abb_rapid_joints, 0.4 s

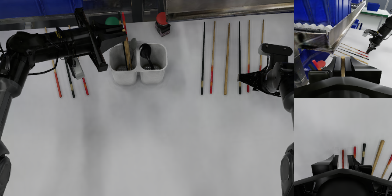R joints -6 126 -88 0 43 3, 471 -348 35, 26 -3 -96, 15 99 1, 20. L joints -11 127 -107 -78 57 -90, 517 35 244, 36 -88 -30, -91 -40 8, 5. Camera 108 -30 1019, 31 0 -95, 1 -100 0
T_ROB_R: MoveAbsJ [-5.7,126.3,-87.6,0.1,42.8,2.7], vmax, fine, tool0;
T_ROB_R: g_MoveTo 20.0;
T_ROB_L: MoveAbsJ [-11.0,126.8,-107.0,-77.9,57.3,-90.1], vmax, fine, tool0;
T_ROB_L: g_MoveTo 5.4;

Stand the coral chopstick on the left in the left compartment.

T_ROB_R: g_MoveTo 19.2;
T_ROB_L: MoveAbsJ [-10.8,127.6,-106.5,-78.0,58.4,-89.4], vmax, fine, tool0;
T_ROB_L: g_MoveTo 21.5;
